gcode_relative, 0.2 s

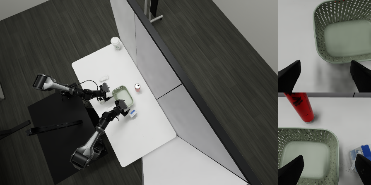R 412 -109 148, 61 5 -79, 8 -100 -1, 85. L 340 71 127, 52 -4 -86, -13 -99 -3, 84. Camera 490 -203 992, 9 16 -98, 86 -51 0

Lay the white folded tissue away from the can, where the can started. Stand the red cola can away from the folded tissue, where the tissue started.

T1 G91 G1 X-28.1 Y-2.0 Z-0.3 A-0.2 B2.0 C-3.0 S85.3
T2 G91 G1 X27.0 Y3.1 Z7.4 A-0.2 B-1.9 C-1.9 S89.4
